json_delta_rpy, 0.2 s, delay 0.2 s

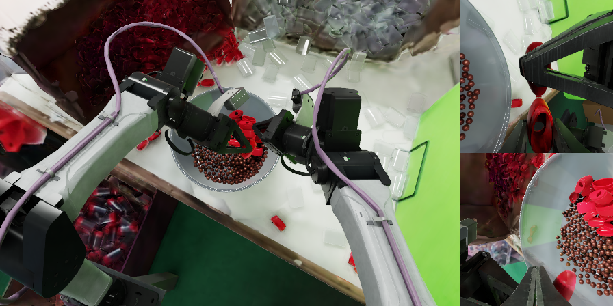R 411 33 206, 28 77 -58, 4 -61 -79, 0. L 365 50 198, 6 -84 -54, -29 -54 79, 19. Camera 153 1 752, 32 12 -94, 33 -94 -1

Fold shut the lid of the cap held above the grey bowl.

{"right": {"position": {"x": -21.3, "y": 5.4, "z": -2.9}, "rotation": {"roll": -0.3, "pitch": 0.1, "yaw": 0.3}}, "left": {"position": {"x": -0.7, "y": -0.5, "z": 0.8}, "grip": 0.13}}
